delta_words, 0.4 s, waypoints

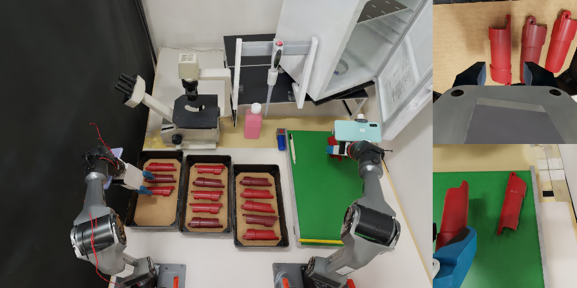R 462 895 555, 15 79 59, 99 -8 -15, 35. L -274 921 428, 22 96 19, 2 -20 98, 42. Camera 1007, -2 83 56, 100 2 0

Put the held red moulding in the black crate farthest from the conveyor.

R left 48 up 11 near 36 tipnear 2 ccw 5 tipright 2 close 6 L right 39 up 28 near 7 tipaway 5 cw 3 tipright 1 close 1
